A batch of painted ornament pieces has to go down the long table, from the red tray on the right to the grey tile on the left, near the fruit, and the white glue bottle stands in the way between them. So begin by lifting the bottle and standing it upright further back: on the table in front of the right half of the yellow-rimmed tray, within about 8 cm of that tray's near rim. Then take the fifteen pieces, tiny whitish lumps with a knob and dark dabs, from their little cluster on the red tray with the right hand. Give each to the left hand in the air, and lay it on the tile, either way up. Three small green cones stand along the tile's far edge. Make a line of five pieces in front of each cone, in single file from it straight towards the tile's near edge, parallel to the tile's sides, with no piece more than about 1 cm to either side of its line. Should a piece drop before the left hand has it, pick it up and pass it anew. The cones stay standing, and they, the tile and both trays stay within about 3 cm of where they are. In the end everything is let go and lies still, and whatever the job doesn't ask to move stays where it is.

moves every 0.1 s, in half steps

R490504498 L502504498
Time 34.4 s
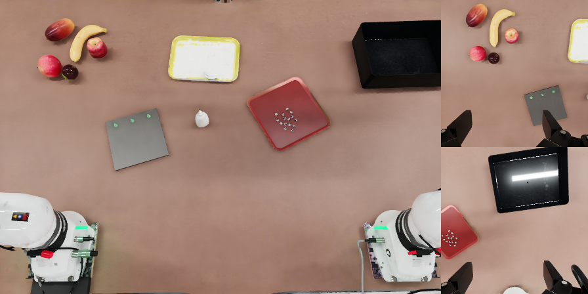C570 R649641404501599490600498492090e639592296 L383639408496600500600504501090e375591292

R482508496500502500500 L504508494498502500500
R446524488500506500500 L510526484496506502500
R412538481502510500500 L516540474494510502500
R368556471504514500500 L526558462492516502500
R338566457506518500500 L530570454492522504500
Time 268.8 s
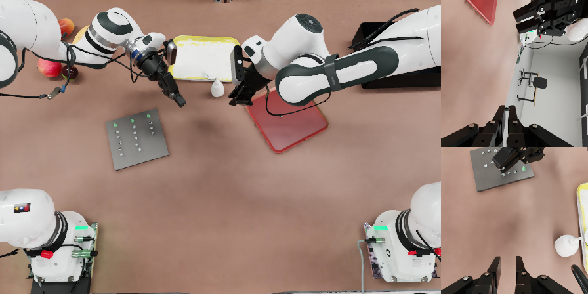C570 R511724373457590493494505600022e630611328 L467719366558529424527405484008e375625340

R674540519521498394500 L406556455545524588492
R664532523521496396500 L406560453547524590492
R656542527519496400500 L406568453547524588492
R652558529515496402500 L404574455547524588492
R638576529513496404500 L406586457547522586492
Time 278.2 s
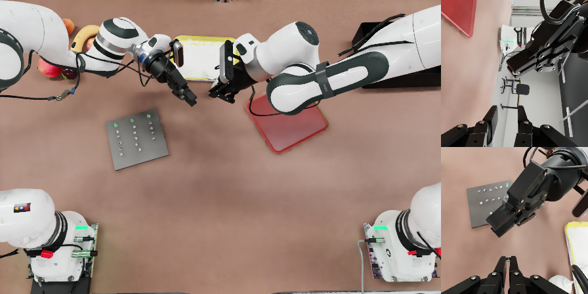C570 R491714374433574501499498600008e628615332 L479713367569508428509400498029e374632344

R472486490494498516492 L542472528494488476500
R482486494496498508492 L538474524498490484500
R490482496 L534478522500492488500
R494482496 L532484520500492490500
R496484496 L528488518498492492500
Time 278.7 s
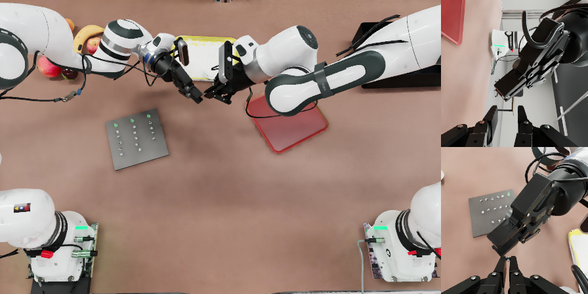C570 R488713373429571499499500600008e629619336 L483711368570503428503400499029e375635346

R498486494 L526492518498492492500
R500488496 L522494518498492492500
R500490496 L520494520498492492500
R504494498 L518492520498492492500
R506498498 L516492520498492494500
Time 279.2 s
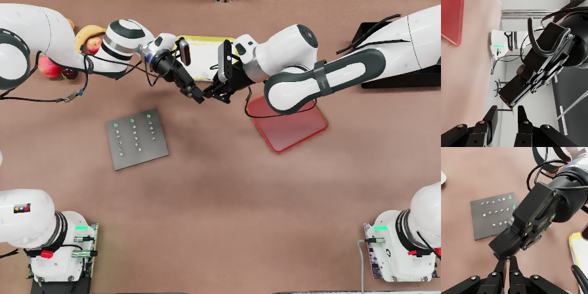C570 R487712373428570499498500600008e629618336 L484711368569503428503400499029e375636346

R506500498 L516492518498492494500
R506500500 L516492518498492494500
R504500500 L514494514498492494500
L510498512500494496500
L506502508
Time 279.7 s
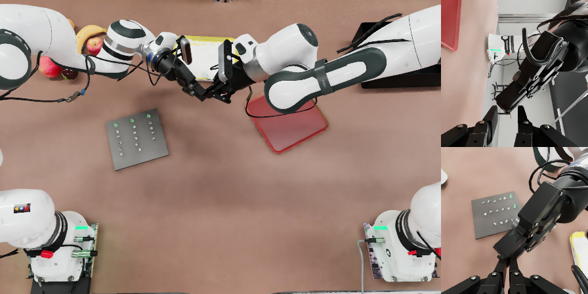C570 R488712373429570498498501600008e629618335 L486710370571500430501400500029e375636347

L502500506
L498500502
hold
hold
hold
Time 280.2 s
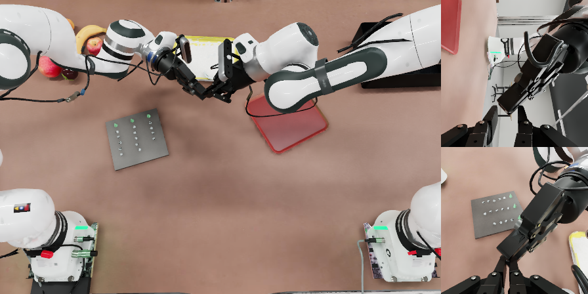C570 R488712373429571498498500600008e629618335 L486710371572500431500400500029e375637347

R500504498 L500500496
R500504498 L500500496
R500504498 L500502496
R500504498 L498502496
R500504498 L498502496
L498502496
L498502496
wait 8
L498500500500500500471
L498500498500500500471
L498500498500500500471
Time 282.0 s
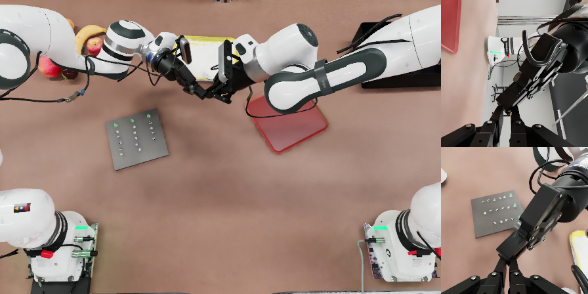C570 R488712373429571498498500600008e629618335 L486710370572500431500400500012e375637347

L500500500500500500485
L500498498500500500490
L500498500500500500490
L498498500500500500490
L494498498
R500498500500500500514 L494498498
L494498498
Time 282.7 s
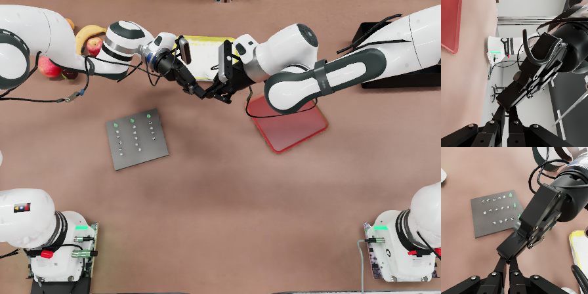C570 R488712373429571498498500600013e629618335 L486710370572500431500400500009e375637347

L494498500
R500498500500500500491 L496498500500500500492
L496498500500500500492
L496498498500500502492
R500498500500500500512
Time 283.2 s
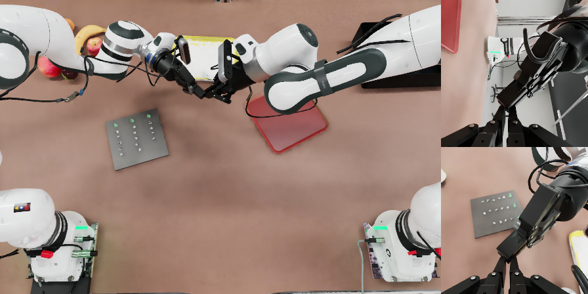C570 R488712373429571499498500600009e629617335 L485710370572500431500400500008e374637347

R502500500500500500513
R518498500500500500512 L486502498
R532498500 L476508496
R574496498500502492500 L452520486506504512492
R610494495500502486500 L432530478512508522492
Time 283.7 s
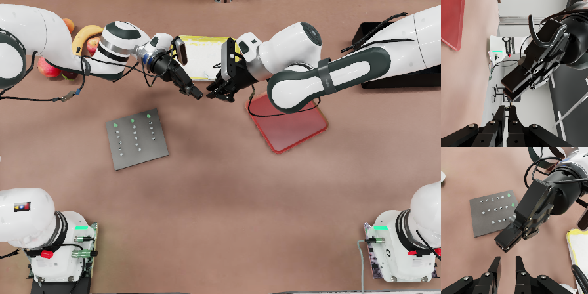C570 R492711374430571499499500600022e632616333 L482711370572502431502400500008e373634345

R650492489498506470500 L414542463522516542492
R674490485498508458500 L404548453532522558492
R688490483498512446500 L404552449538526574492
R694490483500514438500 L406552445541530586492
R694494485500516434540 L408554445545530592492
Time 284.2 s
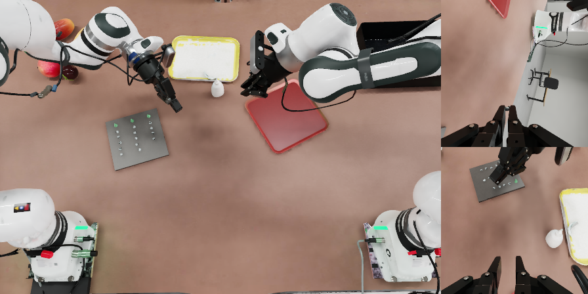C570 R520706372448585499504504600022e643602317 L464721362554539426536409479008e376619335

R692498489500518432540 L410556445547530592492
R670502495502516440540 L410562447547530592492
R648500501502514448540 L408568449547528590492
R606496509504508464539 L412580453545528588492
R570488512504504478526 L416588459545528588492
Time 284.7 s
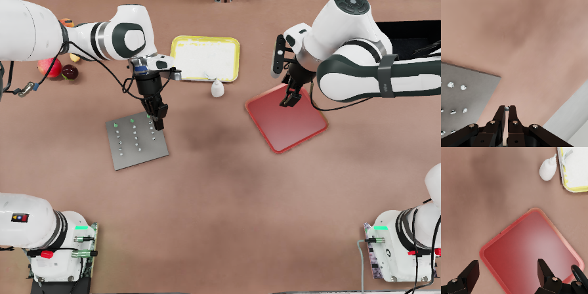C570 R548707369480598500515503599083e643593298 L447733351505577437570452447008e387605320

R538482514506500490513 L434588470544526580492
R518480514506498496500 L452584480540524574492
R508480512506498498500 L474568494532518556492
R506480512 L492558508526514542492
R506480514506496500500 L502548518516508526492
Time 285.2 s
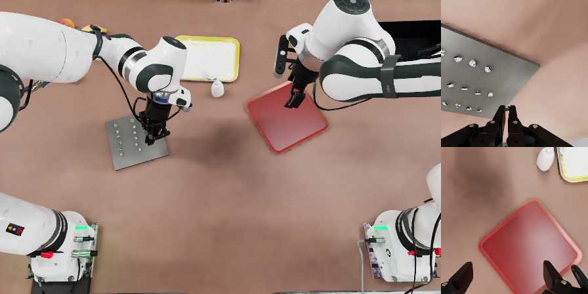C570 R550708369483599501517502599089e643593297 L438744344465582456572494431008e396605316

R506480514506496500500 L506540524510504514492
R504480512 L510532526506500508492
R500482508 L512524528504500506492
R498484504 L514520526504500506492
R498488500 L518520524504502504492
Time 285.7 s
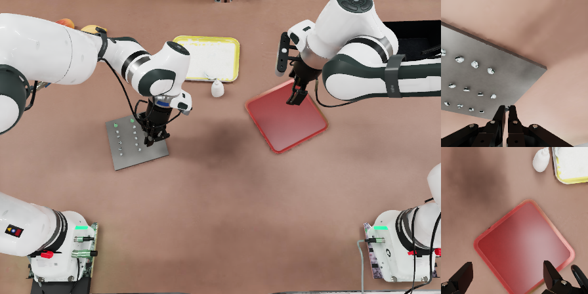C570 R551706371483599503516499599089e645593297 L436746344462582457572498431008e397606317

R498494498 L518520524504502504492
L520518520
L516514514
L510510508
L502502504
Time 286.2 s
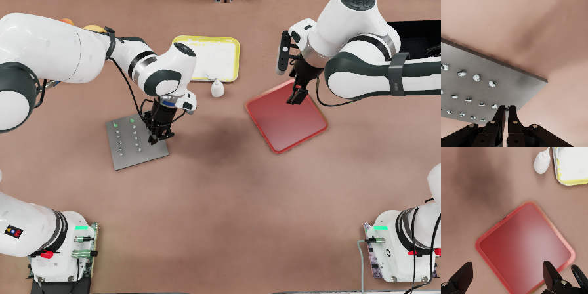C570 R551705371483598503515500599089e647593298 L439749347460582459572500430008e399609320

L498496502
R500504502 L494492500
R500504502 L494490498
R500504502 L494490496
R500504502 L494492496
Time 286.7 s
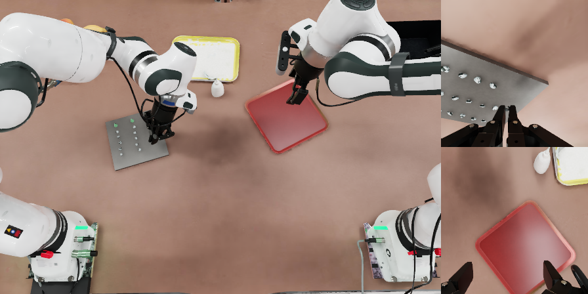C570 R551705371483598503515500599089e647593298 L439749347460582458572500431008e399609320

R500504502 L496492498
R500504502 L496492498
R500504502 L498492498
R500504502 L498492498
L498494498
L498496498
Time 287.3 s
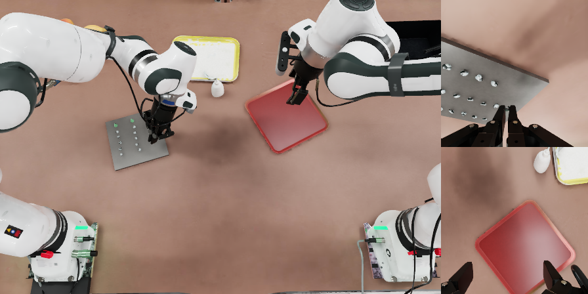C570 R551705371483599503515500599089e646593297 L439748348460582458572500431008e399609320

L498498496
L498504494
L498508494
L498516496
L500524496
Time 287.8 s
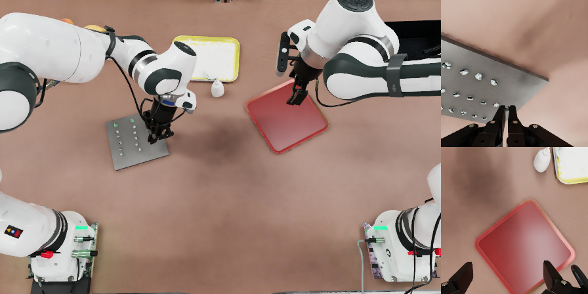C570 R551705371484599503515499599089e646593297 L439748347460582458572500430008e399609319

L500532498
L502538500
L504542504
R498498500 L506544504
R498498500 L508546506
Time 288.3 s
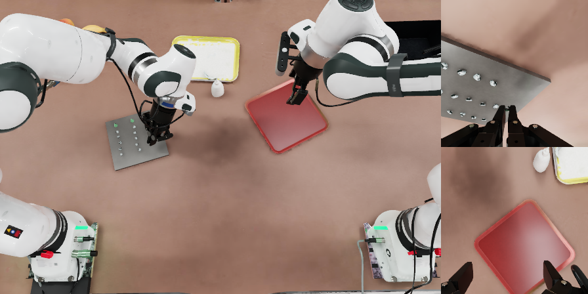C570 R551705371484599503515499599089e646593297 L438750346459581458571500430008e399609320

L508546506
L508544506
L508542506
L510538506
L510536506
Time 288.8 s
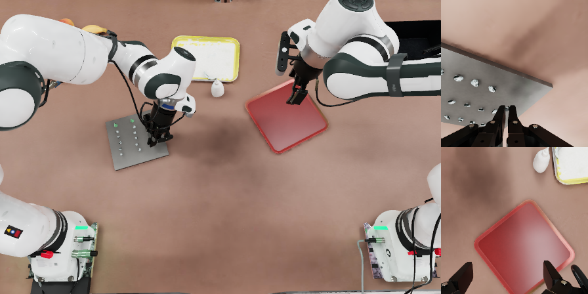C570 R551705371483599503515499599089e646593297 L437753346459581458571500430008e400610321

L510532506
L510530506
L510530508
L510530508
L508526506502498500514
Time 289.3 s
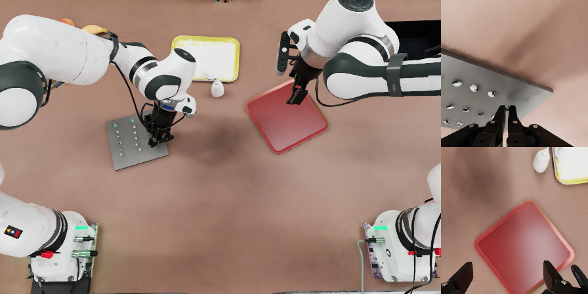C570 R551705371483599503515499599089e646593297 L438755347460582459571500430008e400611322

L506518504500498500509
L506508504500498500509
L506500506
L504490506
L502482502
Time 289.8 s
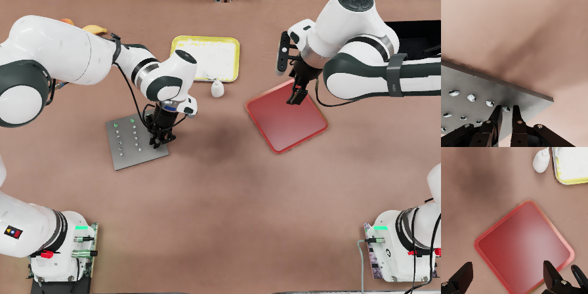C570 R551705371483599503515499599089e646593297 L439757347461582459572500431017e401613323

L492460502
L482436502502500500500
L454406510506500496500
L428380516508500492500
L396362519512502486540
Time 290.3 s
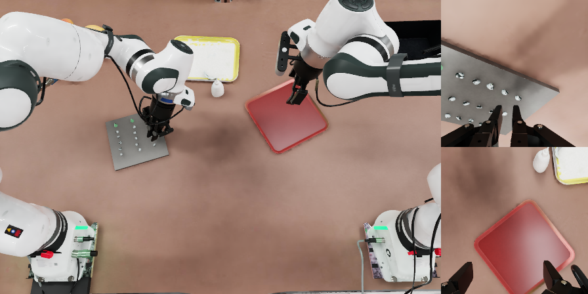C570 R551705371483599503515499599089e646593297 L436749353462584462572502431017e398608319

L372356517512502484540
L374368505512500482540
L386386495510500482540
L420420484506500486540
L450452476504500488535
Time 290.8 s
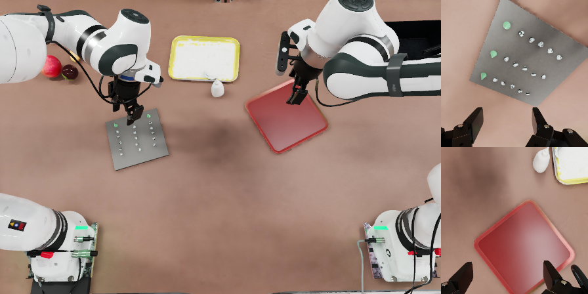C570 R551705371483599503515499599089e646593297 L417728361467590470572503431072e387595301

L476478470500500492524
L490492470498502492511
L494498472496502492500
L496496474498500492500
L496494476498500492500
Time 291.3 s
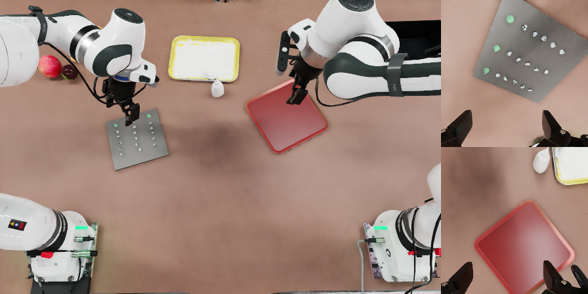C570 R551705371483599503515499599089e646593297 L416727360468590470572503431089e385594297

L498494476498500492500
L494492480498500494500
L492490486
L494492492
L498496498
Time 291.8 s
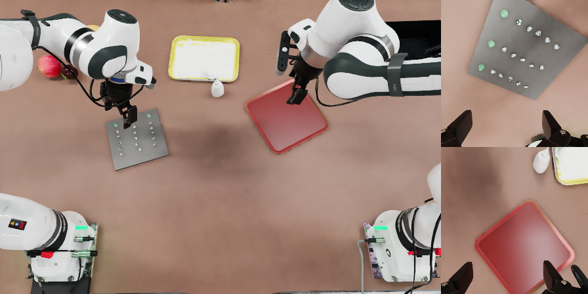C570 R551705371483599503515499599089e646593297 L415726357470590469572500431089e385593294

hold
L504502500
L504504502
L504504502
L504504502
L502504502
L502504502
L502504502
L502504502
L502504502
L502504502
L502504502
L502502502
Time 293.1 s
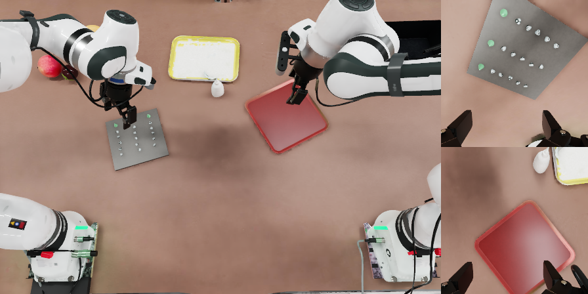C570 R551705371483598503516500599089e646593297 L415726356471591470572500431089e384592294

L504502504
L504500504
L504498504
L502498504
hold
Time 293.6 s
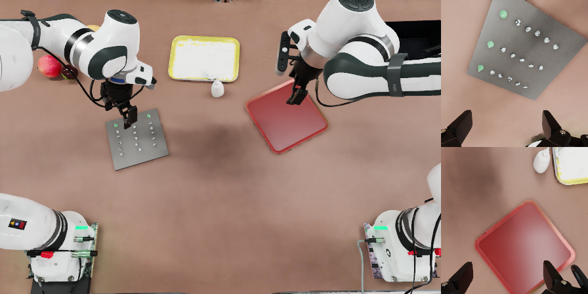C570 R551705371483599503515500599089e646593297 L415726357471591469572500431089e385593294

hold
hold
hold
hold
hold
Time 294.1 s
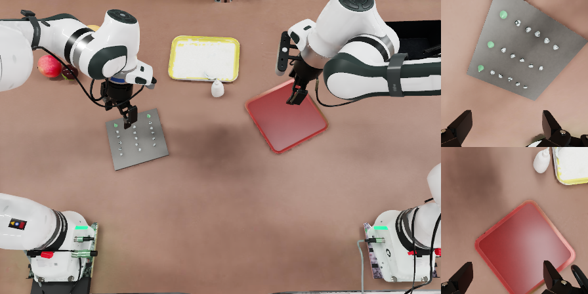C570 R551705371483599503515500599089e646593297 L415726357471591469572500431089e385593294

done
